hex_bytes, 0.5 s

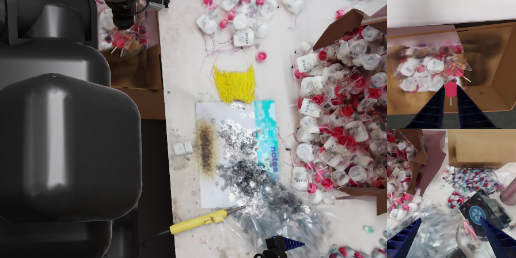R 248 1086 -101, 82 55 17, 21 -1 -98, 103. L -193 1294 564, 0 100 -1, 3 -1 -100, 21. Camera 1261, 0 98 19, 100 0 0

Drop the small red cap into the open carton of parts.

8008008008008008000007B779E886800800800FFF
